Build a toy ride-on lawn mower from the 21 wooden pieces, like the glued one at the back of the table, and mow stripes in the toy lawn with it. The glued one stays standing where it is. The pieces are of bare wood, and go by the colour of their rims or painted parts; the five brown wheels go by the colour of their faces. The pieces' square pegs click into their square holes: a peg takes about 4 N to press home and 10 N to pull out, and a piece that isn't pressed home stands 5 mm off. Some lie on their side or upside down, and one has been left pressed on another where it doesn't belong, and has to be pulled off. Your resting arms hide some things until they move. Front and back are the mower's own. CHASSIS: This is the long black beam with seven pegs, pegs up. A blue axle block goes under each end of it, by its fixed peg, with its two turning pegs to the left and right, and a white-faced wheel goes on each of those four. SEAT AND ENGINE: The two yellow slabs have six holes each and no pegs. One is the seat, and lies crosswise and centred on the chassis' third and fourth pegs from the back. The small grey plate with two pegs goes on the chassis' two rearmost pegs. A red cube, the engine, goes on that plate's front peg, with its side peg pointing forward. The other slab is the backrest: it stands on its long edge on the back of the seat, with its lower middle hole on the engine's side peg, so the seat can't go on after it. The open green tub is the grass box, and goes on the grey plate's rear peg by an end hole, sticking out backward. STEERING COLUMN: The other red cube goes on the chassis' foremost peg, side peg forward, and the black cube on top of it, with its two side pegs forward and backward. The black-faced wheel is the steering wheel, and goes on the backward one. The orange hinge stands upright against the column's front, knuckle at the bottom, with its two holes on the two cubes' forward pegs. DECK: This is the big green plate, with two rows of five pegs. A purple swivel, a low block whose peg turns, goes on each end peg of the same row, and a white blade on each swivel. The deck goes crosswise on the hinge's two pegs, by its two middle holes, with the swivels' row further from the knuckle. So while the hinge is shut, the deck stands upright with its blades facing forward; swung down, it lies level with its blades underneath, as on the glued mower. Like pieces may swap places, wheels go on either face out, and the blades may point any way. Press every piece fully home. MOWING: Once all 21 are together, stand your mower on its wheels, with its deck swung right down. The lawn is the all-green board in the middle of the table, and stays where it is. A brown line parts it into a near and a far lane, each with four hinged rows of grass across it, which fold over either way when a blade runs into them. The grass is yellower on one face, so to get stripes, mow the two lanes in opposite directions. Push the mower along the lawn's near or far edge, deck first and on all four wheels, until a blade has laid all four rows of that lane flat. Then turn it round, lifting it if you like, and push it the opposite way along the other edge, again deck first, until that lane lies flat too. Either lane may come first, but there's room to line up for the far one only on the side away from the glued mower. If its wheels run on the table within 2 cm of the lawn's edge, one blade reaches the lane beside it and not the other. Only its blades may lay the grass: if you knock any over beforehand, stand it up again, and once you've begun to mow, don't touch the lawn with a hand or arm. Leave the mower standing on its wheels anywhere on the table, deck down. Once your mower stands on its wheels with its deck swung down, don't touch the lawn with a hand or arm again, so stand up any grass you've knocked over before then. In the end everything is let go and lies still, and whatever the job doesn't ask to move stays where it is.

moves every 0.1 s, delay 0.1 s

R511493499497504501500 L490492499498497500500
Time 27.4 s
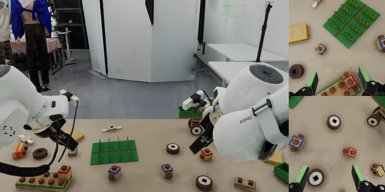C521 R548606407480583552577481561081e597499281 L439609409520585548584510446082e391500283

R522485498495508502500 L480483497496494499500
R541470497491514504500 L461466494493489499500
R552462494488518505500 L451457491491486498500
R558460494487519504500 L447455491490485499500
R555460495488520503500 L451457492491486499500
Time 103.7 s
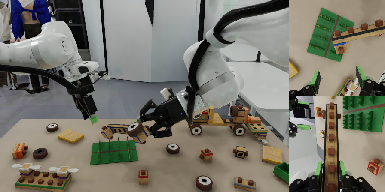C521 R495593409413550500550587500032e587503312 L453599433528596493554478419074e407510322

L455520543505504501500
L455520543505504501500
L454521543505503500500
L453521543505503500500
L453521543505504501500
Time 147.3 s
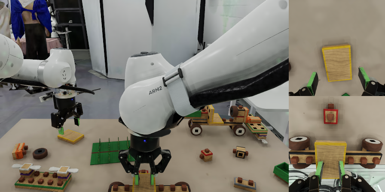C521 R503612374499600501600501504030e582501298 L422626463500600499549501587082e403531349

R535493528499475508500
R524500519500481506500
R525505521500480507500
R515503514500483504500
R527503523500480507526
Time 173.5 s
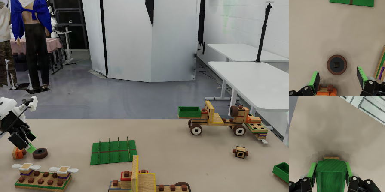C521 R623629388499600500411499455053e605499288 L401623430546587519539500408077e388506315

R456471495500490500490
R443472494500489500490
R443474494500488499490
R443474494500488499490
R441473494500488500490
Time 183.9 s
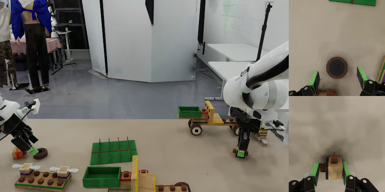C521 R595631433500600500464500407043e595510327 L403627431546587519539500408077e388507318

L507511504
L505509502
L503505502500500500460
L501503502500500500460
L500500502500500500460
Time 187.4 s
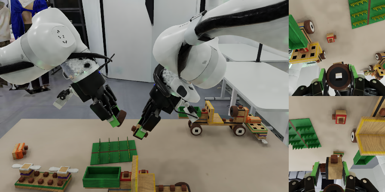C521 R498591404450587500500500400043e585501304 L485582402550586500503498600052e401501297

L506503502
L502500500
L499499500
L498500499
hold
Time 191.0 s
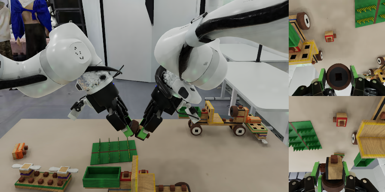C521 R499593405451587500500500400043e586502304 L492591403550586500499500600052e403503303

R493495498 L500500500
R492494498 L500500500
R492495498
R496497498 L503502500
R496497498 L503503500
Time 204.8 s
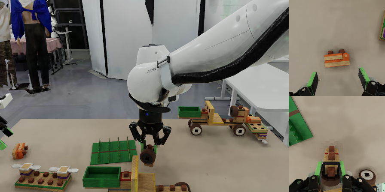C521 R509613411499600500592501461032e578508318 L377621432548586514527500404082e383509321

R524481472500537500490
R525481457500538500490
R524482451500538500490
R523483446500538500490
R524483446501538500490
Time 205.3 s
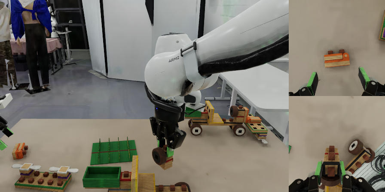C521 R520604394500600500550500414032e585501301 L377621432548586514527500404082e383509321

R522489451501534500490
R519494456500529501490
R511503473500518501490
R506506486500508500490
R501505497500503500490
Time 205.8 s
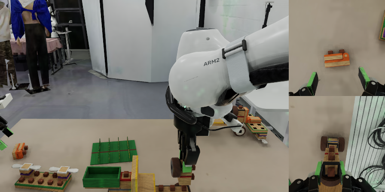C521 R529600373500600501503501400032e595499278 L377621432548586514527500404082e383509321

hold
hold
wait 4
R500502500
R500505500
R500506500
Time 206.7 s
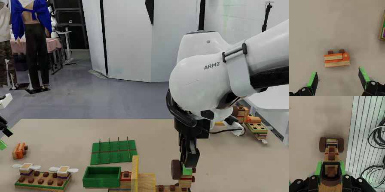C521 R530602373500600500501500400032e595499278 L377621432548586514527500404082e383509321

R500505501
R500504501
R500505501
R500507501
R499507501
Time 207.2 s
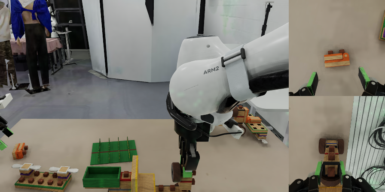C521 R530604373500600500501500400032e594499279 L377621432548586514527500404082e383509321

R499506500
R499506500
R500507500
R500509500
R500509500
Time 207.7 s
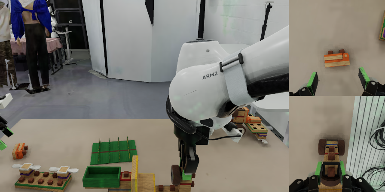C521 R530606373500600501501501400032e594499280 L377621432548586514527500404082e383509321

R500508500
R500508500
R500500500
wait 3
R500500500500500500514
R500500500500500500509
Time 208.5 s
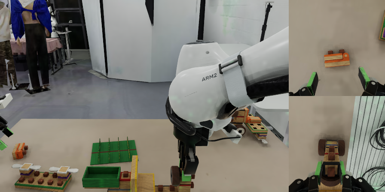C521 R529607373500600501501501400032e594499280 L377621432548586514527500404082e383509321

R500492500500500500509
R500485500
R491473501500492501500
R483468503500485501500
R465476507501473502500
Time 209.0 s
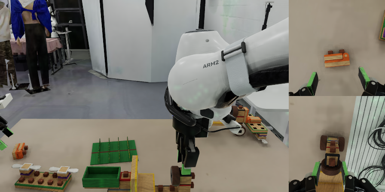C521 R526597374499600501512501401041e593499281 L377621432548586514527500404082e383509321

R455489511501463503500
R447499513501460503540
R448497515502460503540
R448495513503459503537
R449497511503459503528
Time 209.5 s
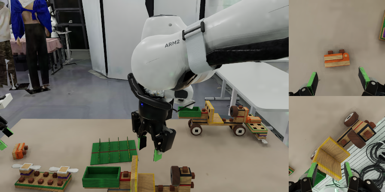C521 R503593378493600502571506430057e587500293 L377621432548586514527500404082e383509321

R448499513504459503520
R448499514505459503511
R447500513505460503500
R447500513506460503500
R447500514506459503500
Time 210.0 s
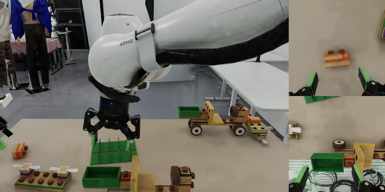C521 R473593385486599502599514508081e573506309 L377621432548586514527500404082e383509321

R448501512507459502500
R448511512507460502500
R447521513508460502500
R446534514509459503500
R445538514509460503500
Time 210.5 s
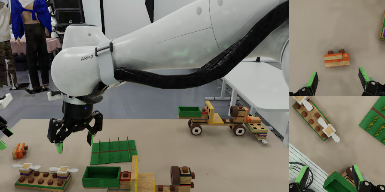C521 R446601390479598503564511576081e558520324 L377621432548586514527500404082e383509321

R448538512509462503500
R450536512509463502500
R464524509507474502500
R477515506504485501500
R492501503502493501500
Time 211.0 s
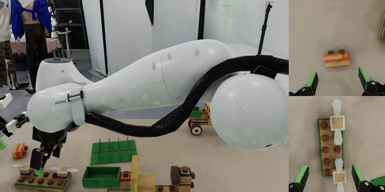C521 R425618395474597503514500599081e546539334 L377621432548586514527500404082e383509321

R497498500
hold
hold
hold
hold
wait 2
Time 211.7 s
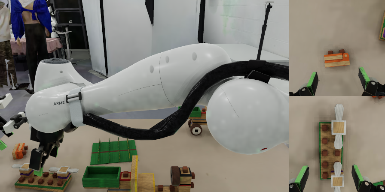C521 R425618395474596503512500599081e544541334 L377621432548586514527500404082e383509321

hold
R497511500
R494522501
R492528502
R491524503
R493517502
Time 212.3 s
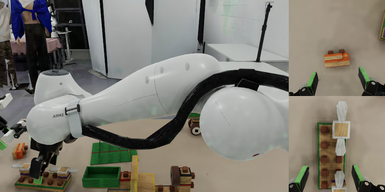C521 R422627395474596503512500599081e543545335 L377621432548586514527500404082e383509321

R494516501
R495514501
R496511502
R497505502500500499460
R498502501500500499460
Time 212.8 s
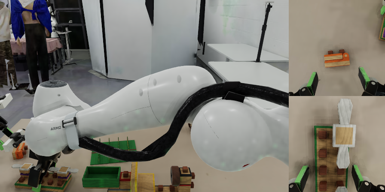C521 R421633395474596503512500599080e540550336 L377621432548586514527500404082e383509321

R499500501500500500460
R500500500500500500460
R500500501500501500460
R500500500500500500460
R500500500500500500460
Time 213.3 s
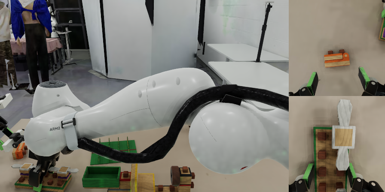C521 R420633395474596503512500599064e540551336 L377621432548586514527500404082e383509322

L506510502
L512521504
L515527506
L512524506
L508515504
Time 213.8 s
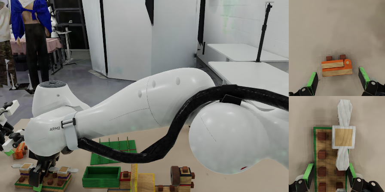C521 R420633396474596503512500599064e540551336 L381629433548587513527500404082e383511325

L506511503
L504507503500500500460
L501503502500500500460
L500500501500499500460
L500500501500499500460
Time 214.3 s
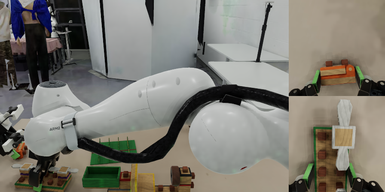C521 R420633395474596503512500599064e540551336 L383632434548587513527500404066e383512327

L500500500500500500460
L500500500500500500460
R505491500 L506494498500501500460
R510483500500500502490 L512487497
R527468501500500506490 L531478490500502498490
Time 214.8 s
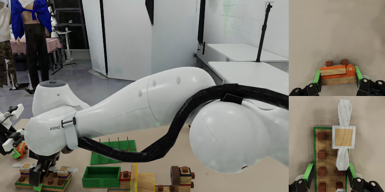C521 R421632396474596503512500599064e542548336 L385631434548587513526500404064e384512326

R541461501500499509490 L544476484499504497490
R554459500500498511490 L556477480499505496490
R553460498500498512490 L558479481500504496490
R553464499501497517490 L559480480500504495490
R554466500501497521490 L558480480500504496490
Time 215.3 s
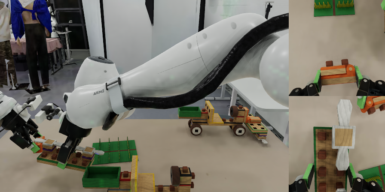C521 R442611397457590503511502599064e565523333 L411620426555583509519498402064e390506316

R552471501501497523490 L557480481500504496490
R534482499501498516490 L533488489500502497490
R525484498501497516490 L533488489500502497490
R518486498501498513490e528495497 L518494494
R531484503502498519490e547501505 L540486488501503497490
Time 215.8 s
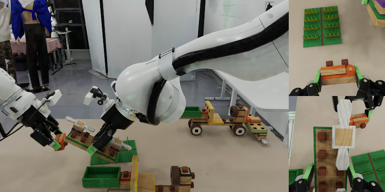C521 R464599399429570502507504600064e593513330 L435611418560580505512498401064e394503308

R521488501502498514490 L522492492
R528484501502498520490 L536487487500503497490
R533485502503498525490 L545484485500503496490
R542481505504498532490 L563478481500505495490
R543485506503498531490 L562478481501504495490
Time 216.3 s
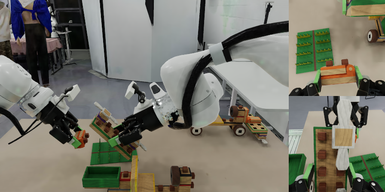C521 R478593401410543501503503600064e619522337 L454605412565576502506498400064e396502304

R537484504504498529490 L556480482501504495490
R528485504504500523490e553577502 L556480485501503495490
R524487503503500519490e538563495 L557480486501502497490
R513493501502499510490 L543486492500501498490
R504494501502499503490 L530491497
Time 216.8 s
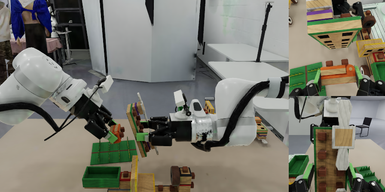C521 R495589403400501500500501600064e652561344 L484595404570571500500500400064e400502300

R499495501 L511497502
R499495501 L504499502
R501497502
R501496502
R501496501
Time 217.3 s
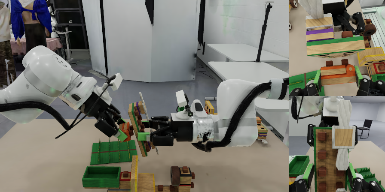C521 R495588403400500500500500600064e653562343 L489593404571571499500499400064e401502301

hold
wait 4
L503499499
L505498498501500499490
L506498498
L504499499
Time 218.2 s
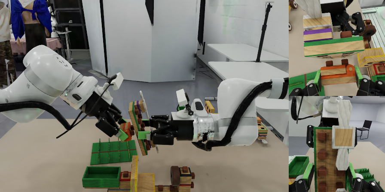C521 R495587403400500500500500600064e653562343 L490593403571571499499500400064e401502301

L504499499
L505499499
L507498500
L506499500
L507499500
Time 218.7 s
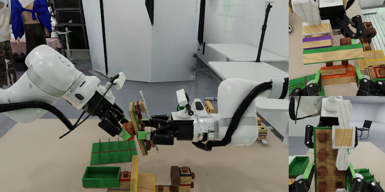C521 R495587403400500500500500600064e654562343 L493592403571570500499500400064e402502301

L506499500
L507498500
L509498499
R498501499 L510497499
R498501499 L511497499
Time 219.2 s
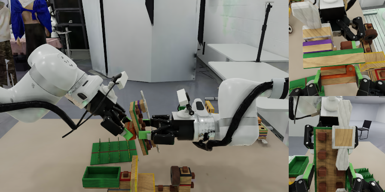C521 R496587404400500500500500600064e654562343 L494592404571571500500500400064e402502302

R497501499 L512497498
R497501499 L512496498
R497500499 L513496498
R496501499 L514496498
R496501498 L514496498
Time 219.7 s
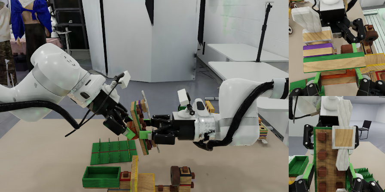C521 R497587404400500501501499600064e654562342 L495592404570571500500500400064e402502302

R494501498 L500500500500500500490
R494501498 L500500500
R494500498
R496500498 L503499500
R497499497 L504499500
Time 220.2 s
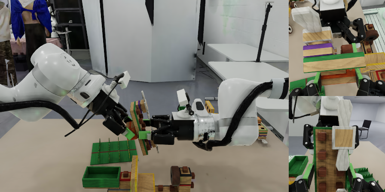C521 R496587404400500501501500600064e654562343 L495592404570571500500500400064e402502302

R497499497 L504499500
R497499497 L504499500500500500518
R497499497 L504499500500500500518
R497499497 L504499500500500499518
L502500500500500500511
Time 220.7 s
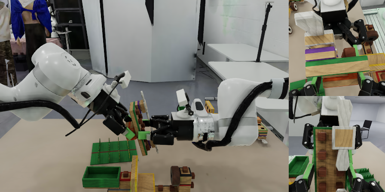C521 R495587403400500499499500600064e654562342 L496592404570571500500500400080e402502302

R507500502 L498499500
R512499499 L496497499
R531497494 L494489495
R547496490 L492484489500500501500
R562494487 L507486475500500504500
